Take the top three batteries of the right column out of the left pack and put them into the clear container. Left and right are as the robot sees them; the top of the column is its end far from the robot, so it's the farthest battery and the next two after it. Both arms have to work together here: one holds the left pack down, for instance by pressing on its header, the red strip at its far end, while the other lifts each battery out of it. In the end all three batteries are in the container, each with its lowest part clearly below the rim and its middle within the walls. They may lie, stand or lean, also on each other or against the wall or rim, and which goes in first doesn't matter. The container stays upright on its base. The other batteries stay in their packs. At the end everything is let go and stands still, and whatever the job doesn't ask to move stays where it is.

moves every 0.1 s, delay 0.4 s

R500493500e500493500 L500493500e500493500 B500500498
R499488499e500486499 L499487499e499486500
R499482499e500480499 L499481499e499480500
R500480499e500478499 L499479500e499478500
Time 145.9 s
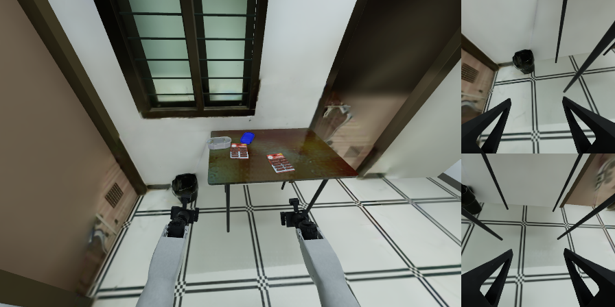C538 R586689365505564576599489503089e579654215 L444683368492560580599515499090e451653216 E500538

R500479499e500477499 L499478500e499477500
R500479499e500477499 L500478500e500477500
R500479499e500478499 L500478500e500478500
R500479499e500478499 L500477500e499478500
R500479499e500478499 L500477500e499478500
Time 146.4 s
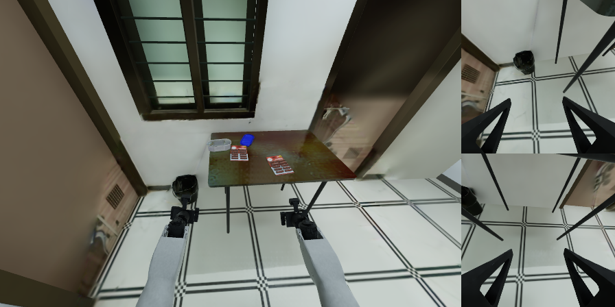C537 R587687362504564577599489504089e583651212 L445680363491560580599515500090e455651211 E500538

R500479499e500477499 L500478500e500477500
R500479499e500477499 L499478500e500477500
R499478499e500477500 L500478500e499477500
R499478500e500478500 L500478500e499478500
R500478500e500478500 L500478500e500478500
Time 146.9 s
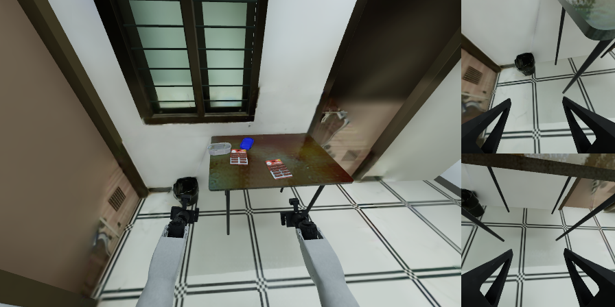C538 R581690360505564576599489503089e575654210 L440684363492560580599515499090e447654211 E500538

R500478500e500478500 L499478500e500478500
R500479499e500477499 L500477500e500477500
R500479499e500477499 L500477499e499477499
R500478499e500477500 L500478500e499477500
R500478500e500478500 L500478500e499478500
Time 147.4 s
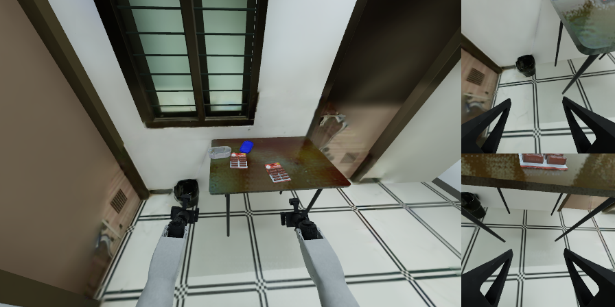C538 R586691362504564577599489505089e582656212 L444685362491560579599515500090e454655210 E500538

R500478500e500478500 L499478500e500478500
R500478500e500478500 L499477500e500478500
R500478499e500477499 L500478500e500477500
R500479499e500477499 L500478500e499477500
R500481500e500480500 L500480500e499480500
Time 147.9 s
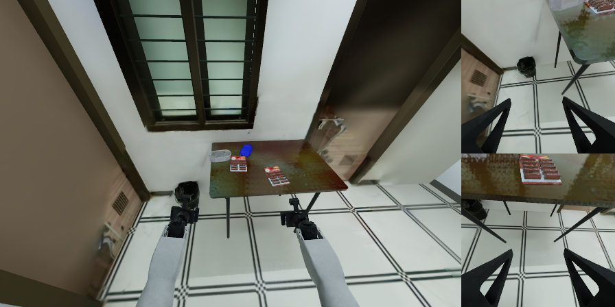C538 R583689362505564576599489503089e578653212 L442683364492560580599515499090e450653212 E500538

R500488500e500487500 L499487500e499487500
R500494500e500494500 L499494500e500494500
R500498499e500497500 L500498500e500497500
Re500498500 Le500498500
Re500499500 Le499499500
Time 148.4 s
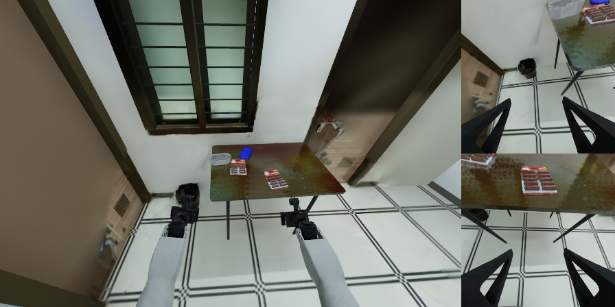C538 R583689363505564577599489503089e577654213 L442683365492560580599515499090e450654213 E500538

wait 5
R493497500498497501460 L509497499499503501460
R487495501497495503460 L518496498498506501460
R480491502495490505460 L532495497496514502460
R477488504493486506460 L537493496495519504469
R480485506493485506463 L534491497495521505485
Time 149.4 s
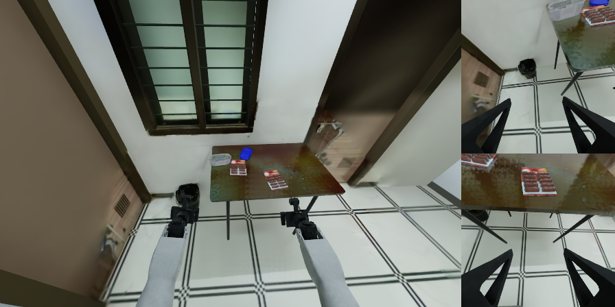C538 R583690363504565576599489504082e578654213 L442684365492560579599515499082e449654213 E500538

R485485506493486506479 L529489500495520505500
R486487505493486506500 L525489501495521506500
R486489504493485506500 L524489502495521506500
R487490504492485506500 L523489501495521505500
R490490505492486505500 L521489502495521505500
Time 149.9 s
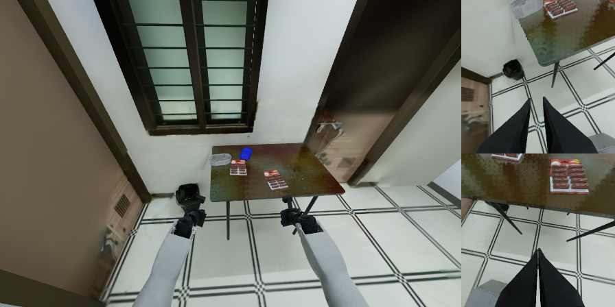C538 R570688362481573566597502526000e587653218 L461684362513567573594516469022e438652216 E500538

R490489506493486505500 L521490502495521505500
R489489506493485506500e534479534 L519490504496520506500
R489490505492485506500e533477536 L520489505496520505500
R493488507493486505500 L523488505496521505500
R493486509493487505500 L523488505496521505500
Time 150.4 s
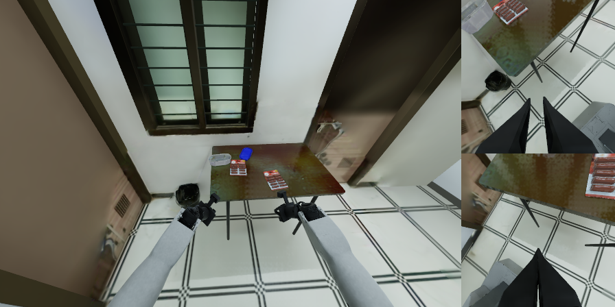C538 R560685362455577546584519550000e602648231 L479681360534576555572516433022e420645229 E500538

R490487509493486506500 L524488505496521505500
R487487508493486507500 L526487505495521504500
R487486509494486506500 L528487505495522504500
R484485509494486506500e505475541 L532486505496522504500
R483485509493486507500e500475542 L537486505496523504500
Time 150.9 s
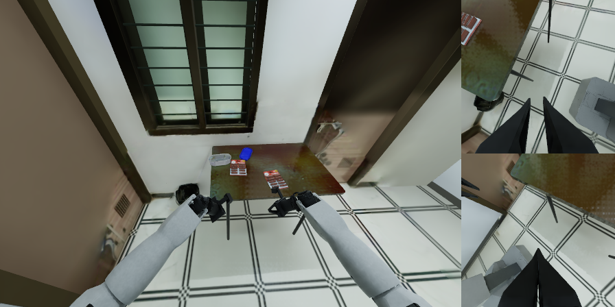C538 R551682361437575518564538566000e614639247 L493679357545584531540512409022e412636248 E500538

R483483510493486507500 L542485504496520503500
R483484512495488506500 L543485503497517502500
R485485512498493504500 L532488504498511501500
R485489506498495502500 L521492503499507501500
R492495501499497501500 L509496501500503501500
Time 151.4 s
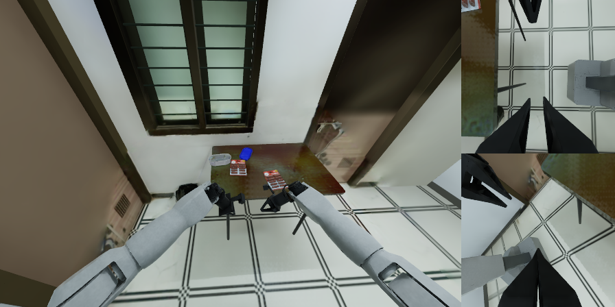C538 R541680360427567487539556573000e615630264 L507678356545589504503503400022e415628267 E500538

R499499502
hold
hold
hold
hold
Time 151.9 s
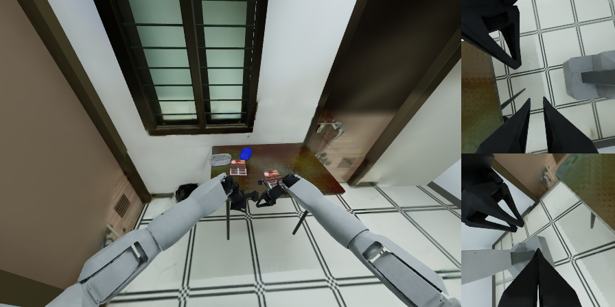C538 R535675363425561476527562574000e611625275 L520673356544590495487501401022e424625278 E500538

B505499501
B510498502
B515497502
B518497502
B519496502
B519495502
B519495502
B519495502
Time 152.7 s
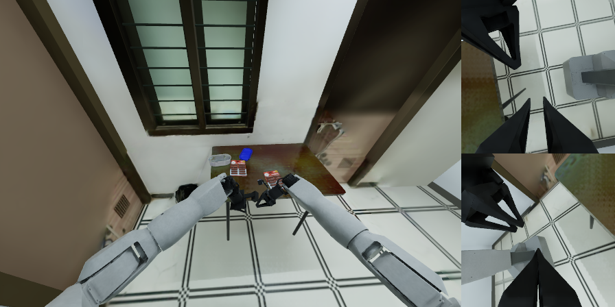C538 R536676360425562476527562574000e611626272 L520674354544590495487501401022e424626276 E500538

B519495502
B519495502
B519495503
B520495503
B520495503
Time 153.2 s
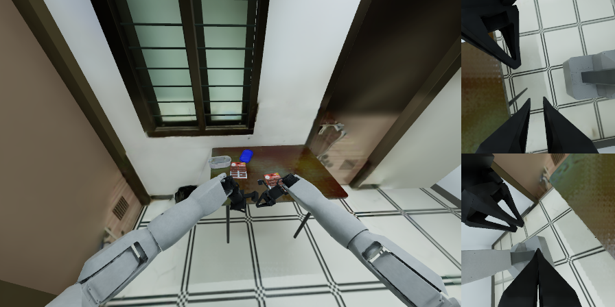C538 R533677361425562476527562574000e608627273 L517676355544590495487501401022e421627276 E500538

B520495502
B519495502
B519495502
B519495502
B519495502
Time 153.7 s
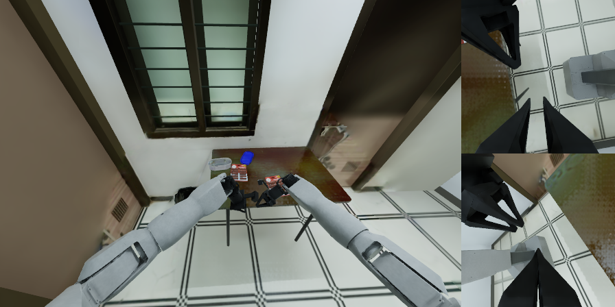C538 R535678360425562476527562574000e612628272 L520677354544590495488501401022e424628275 E500538

B519495503
B519496503
B519496503
B520496502
B520495502
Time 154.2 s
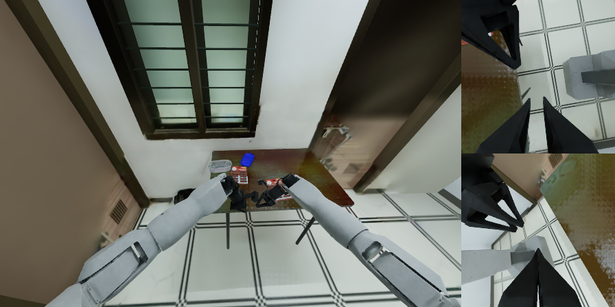C538 R536675363425562477528562574000e612625274 L521673356544590495487501401022e424625278 E500538

B520495502
B519495502
B519495502
B519495503
B519495503
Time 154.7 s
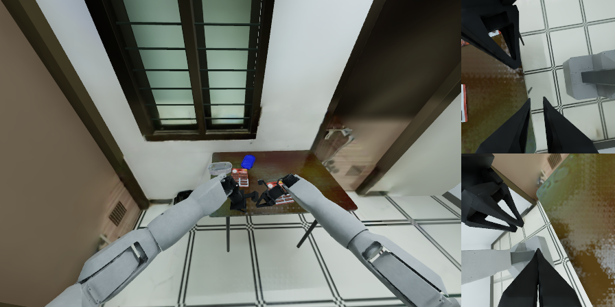C538 R538677361425562476526562574000e615627273 L522676354544590496488501401022e427627275 E500538

B519495503
B519495502
B519495502
B520495502
B520495503
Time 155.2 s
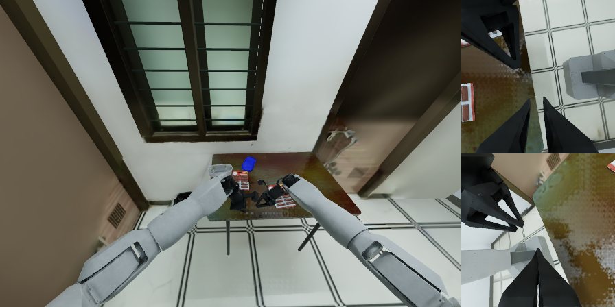C537 R535676363425562476527562574000e611626275 L520675357544590495487501401022e424626278 E500538

B520495503
B519495502
B519495502
B519495502
B519495503
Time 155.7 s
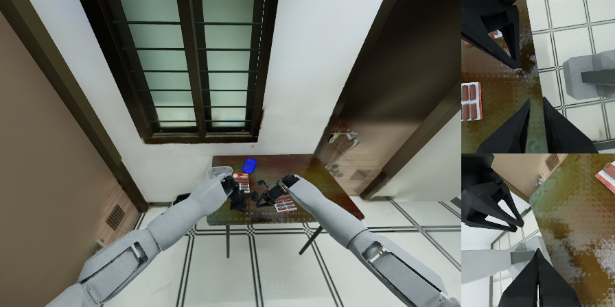C538 R535671364425562477528562574000e610621275 L519670357544590495487501401022e423621279 E500538

B519495503
B519495503
B519495502
B520495502
B520495502
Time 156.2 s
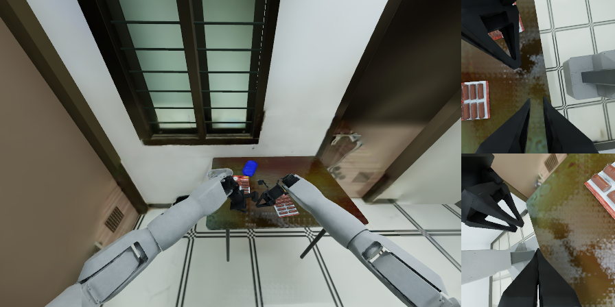C538 R535674365425562476527562574000e612624277 L520673358544590495488501401022e424624279 E500538

B520495502
B519495503
B519495503
B519495502
B519495502
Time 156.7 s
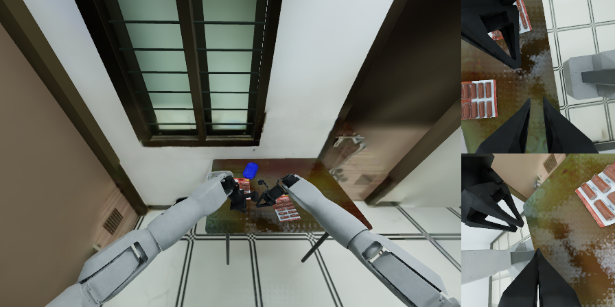C538 R534676363425562477528562574000e609626275 L519674357544590495486501401022e422625279 E500538

B519495502
B519495503
B519495503
B519495503
B519495502
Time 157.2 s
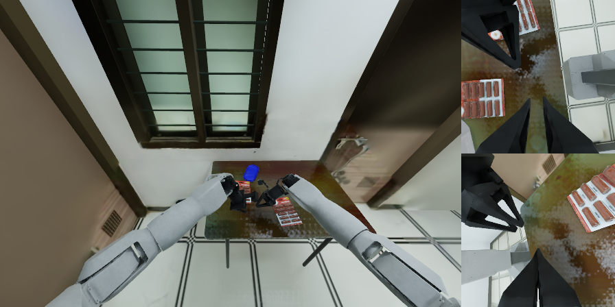C538 R534677362425562477528562574000e610627273 L519675355544590495487501401022e423627277 E500538

B519495502
B520496502
B520496502
B520495503
B519495503
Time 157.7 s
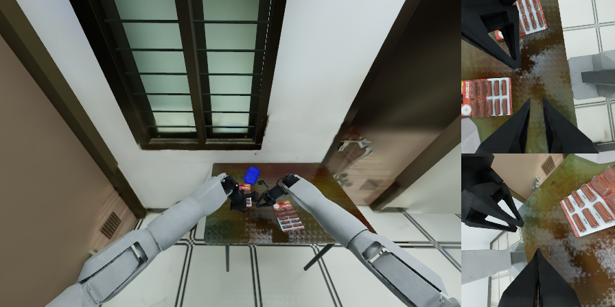C537 R536676362425562477527562574000e612626274 L521675356544590495487501401022e425626277 E500538

L500498501 B519495503
B519495502
B519495502
B519495502
B519495502
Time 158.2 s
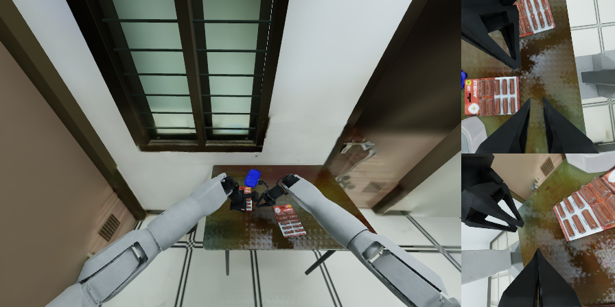C537 R533672363425562477527562574000e609622275 L517671357544590495487501401022e421622279 E500538

B519495503
B519495503
B519495503
B520495502
B520495502
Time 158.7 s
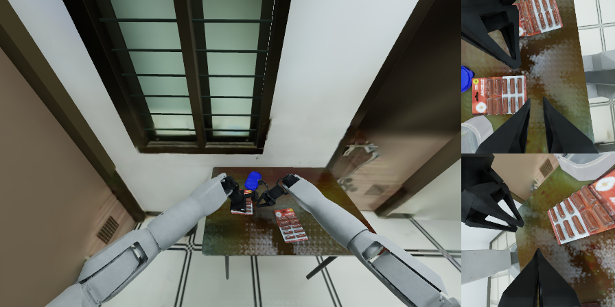C538 R537675362425562476527562574000e613625274 L521674355544590495487501401022e426625277 E500538

B520495502
B519495502
B519495503
B519495503
B519495502
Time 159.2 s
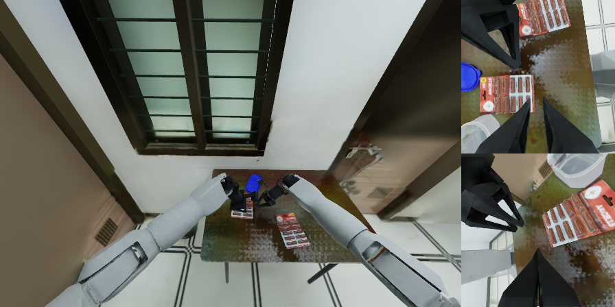C538 R536676362425562477527562574000e611626274 L520674356544590495487501401022e424626278 E500538

B519495502
B519495502
B519495502
B519495503
B519495503
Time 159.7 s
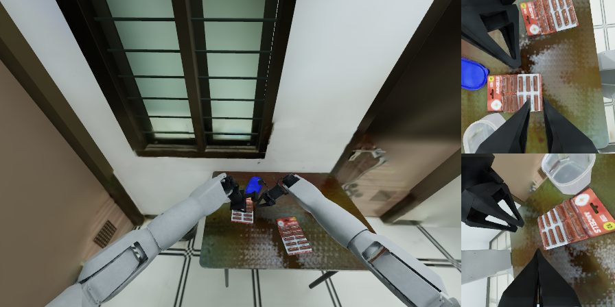C537 R538675362425562476527562574000e614625273 L523673355544590495487501401022e427624276 E500538

B519495503
B519495502
B519495502
B520495502
B520495502
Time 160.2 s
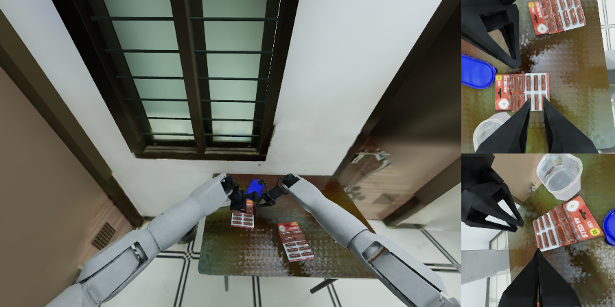C538 R535677363425562476527562574000e611627274 L520676356544590495487501401022e424627277 E500538

B520495503
B519495503
B519495503
B519495502
B519495502
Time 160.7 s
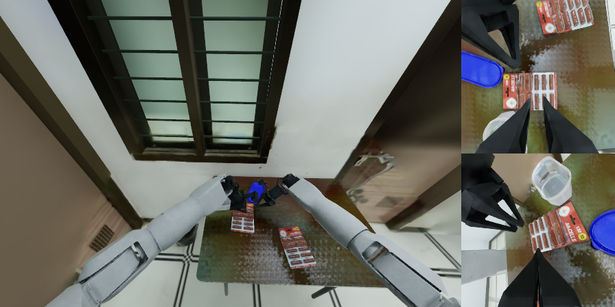C538 R535677362425562476526562574000e611627274 L519675355544590496488501401022e424627276 E500538

B519495502
B519495502
B519495503
B519495503
B519495503
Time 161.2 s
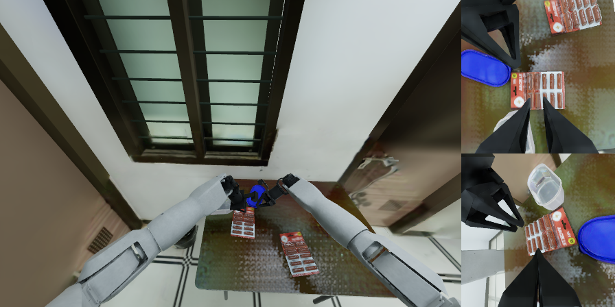C538 R537676358425562477528562574000e612626270 L521675352544590495487501401022e425626274 E500538

B519495502
B519495502
B514496501
B509497501
B505498501
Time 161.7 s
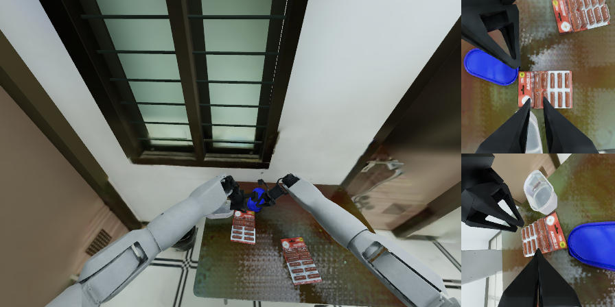C539 R535683361425562477528562574000e610633272 L519682355544590495486501401022e423633277 E500538

hold
hold
hold
hold
R498502498 L504503497
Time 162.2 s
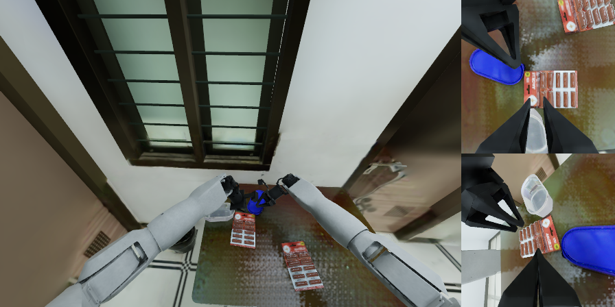C539 R537678358425562477527562574000e613628270 L521677352544590495487501401022e426628273 E500538

R497504497 L507508495
R496508495 L513516490
R495512493 L518524484
R493518491 L520526482
R491521491 L517525485
R492523491 L510519492
R493522492 L506515496
R496520494 L503511499
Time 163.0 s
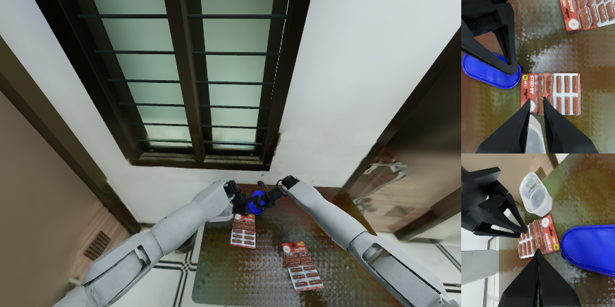C539 R536681357425562477528561574000e612629269 L525683349543590496487501401022e428630272 E500538

R497518496 L502509499
R498514498 L502507499
R498512498e498498503 L502507499
R498509499e500497503 L502507499
R500505500 L502507499
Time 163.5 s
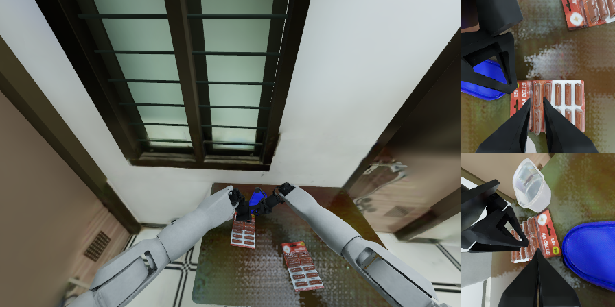C539 R534690354425562477528561574000e608632267 L528692346543590495487500401022e431634269 E500538

R501498504 L502505498
R500495504 L502502498
R500496502 L502500499
R500497502 L502500499
R499498501 L502500499
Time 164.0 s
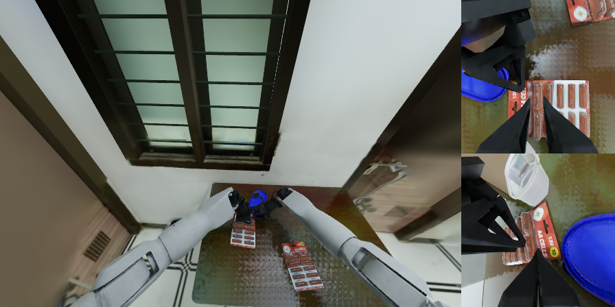C539 R533698352425562476528562574000e607633267 L528695346543590495488501401022e432635269 E500538

R499498501 L502500499
hold
hold
hold
hold
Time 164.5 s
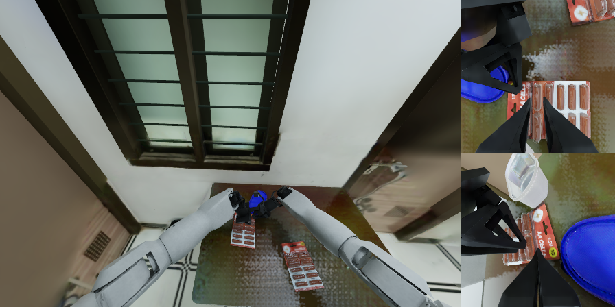C539 R533697353425562476528561574000e607633268 L529696346543590495488501401022e433635268 E500538

R497504501
R494511501
R497514498
R498514494
R501510494
R503510494
R504512492
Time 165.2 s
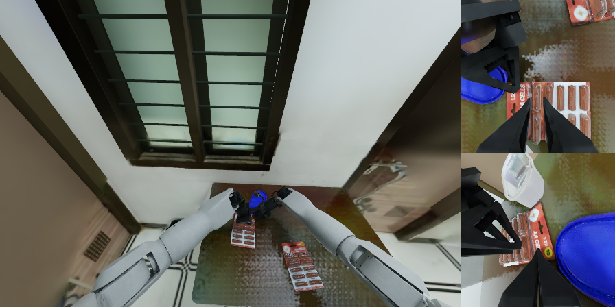C539 R533700354425562477528561574000e605633268 L529696345543590495487501401022e433635268 E500538

R506516490
R508519488
R508522486498500497500
R509523485498500496500
R509523486498500495500
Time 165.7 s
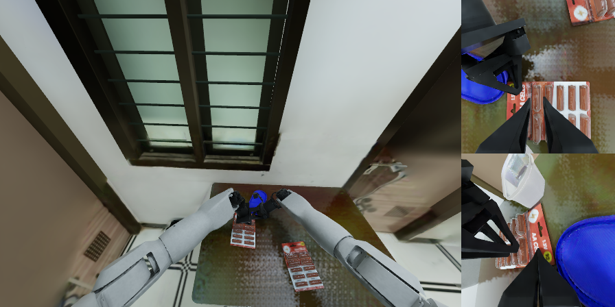C539 R532701354423560478526561575000e604633268 L529696345543590495487501401022e433635268 E500538

R509524485498500495500
R509524485498500495500
R509525485498500495500
R510525485497500495500
R510526484497500494500
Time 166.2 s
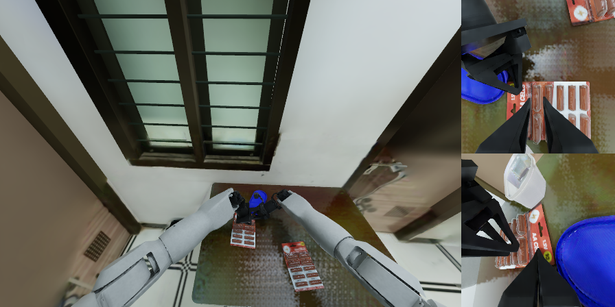C539 R532701354422558478524561575000e604634268 L529696345543590495487501401022e433635268 E500538

R510526484498500494500
R510527484498500494500
R510527484498500494500
R511527483497500493500
R511528483497500493500
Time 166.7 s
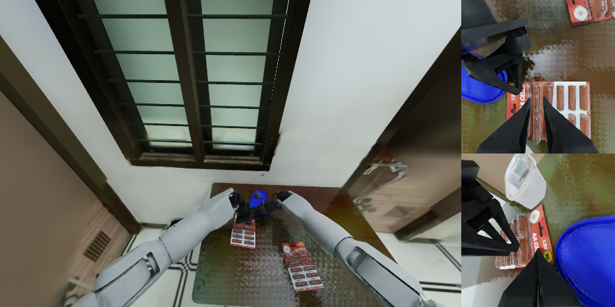C539 R532701354421557478524561575000e604634268 L529696345543590495487501401022e433635268 E500538

R511528483498500493500
R511529483498500493500
R511529483497500493500
R511529483497500493500 L501503500
R511529483497500493500 L503506499499501499500
R511529482497500493500 L504506498
R512529483497500493500 L502506498
R512530482498500493500 L501506499
R512530482498500493500 L501506500500500500494
R512530482497500493500 L500505499500500500494
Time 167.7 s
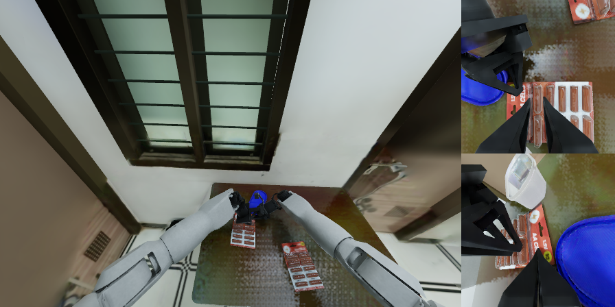C539 R532701354421557479523561575000e604634268 L529698346544590495487501401022e434635268 E500538

R512530482497500493500 L501504499
R512530482497500493500 L501504499
R512531482497500493500 L501502499
R512531482497500493500
R512531482497499492500
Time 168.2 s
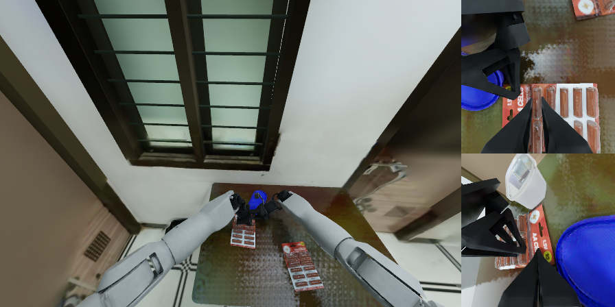C539 R532701354420556479523561576000e604634267 L530701345544590494487500401016e435636268 E500538

R511531482497499492500
R511531482498500492500
R511531482498500492500
R511531482498500492500
R511531482497499492500
